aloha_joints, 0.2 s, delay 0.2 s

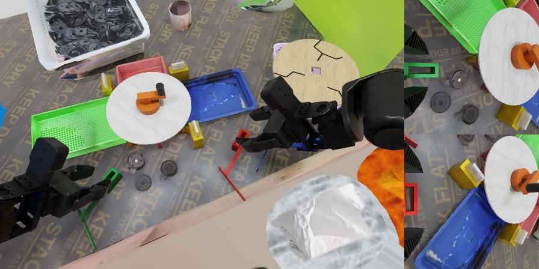R joints -56 -78 64 -131 -88 43 -14, 429 -191 89, 51 43 -75, 64 -77 0, 74. L joints -79 75 -83 -125 77 49 -6, 433 188 82, 36 -48 -80, -80 -60 0, 45. Camera 169 21 705, 41 -15 -90, -34 -94 0
[-1.385, 1.315, -1.453, -2.180, 1.337, 0.858, -0.100, 0.48, -0.984, -1.369, 1.113, -2.284, -1.535, 0.758, -0.241, 0.78]

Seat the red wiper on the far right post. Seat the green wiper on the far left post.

[-1.344, 1.261, -1.482, -2.134, 1.303, 0.812, -0.072, 0.47, -0.952, -1.290, 1.147, -2.223, -1.472, 0.735, -0.250, 0.78]
